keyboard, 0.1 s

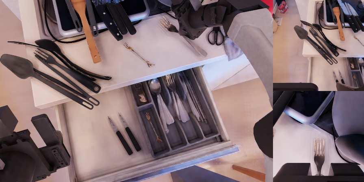R 150 577 347, -45 79 41, 67 0 74, 5. L -185 397 1, -21 70 68, 96 0 29, 74. Camera 792, 0 97 25, 100 0 0

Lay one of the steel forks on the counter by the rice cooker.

R> r1 z15
